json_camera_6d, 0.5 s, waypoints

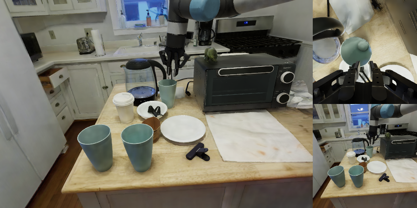R 70 -141 708, -5 84 53, 89 28 -36, 21. Camera 409, -6 -88 -48
{"arm": {"position": [0.070, -0.141, 0.708], "rotation": [0.459, -0.455, 0.763, 0.887, 0.282, -0.365], "gripper": 0.021}}

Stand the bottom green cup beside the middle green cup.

{"arm": {"position": [0.092, -0.120, 0.729], "rotation": [0.452, -0.455, 0.767, 0.890, 0.279, -0.359], "gripper": 0.021}}
